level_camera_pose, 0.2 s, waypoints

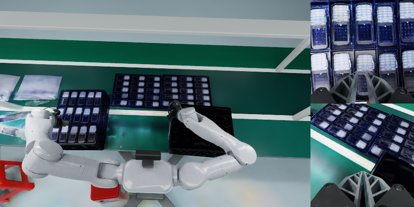R 126 1059 494, -27 80 54, 89 0 45, 0. L -569 1067 392, 1 97 25, 100 0 -3, 12. Camera 1338, 1 89 46, 100 -1 0
R531765374473580554589500545000 L358767348501597525600500497012

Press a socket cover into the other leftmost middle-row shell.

done
